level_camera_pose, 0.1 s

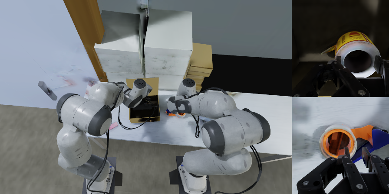R 238 1124 497, 0 100 0, -98 0 20, 27. L -32 1152 544, -1 99 10, -100 0 -6, 56. Camera 1211, 0 89 46, 100 0 0
R560781374500600500402500520027 L492788386499599510400500494056

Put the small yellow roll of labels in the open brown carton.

L492790387500599510400500494015
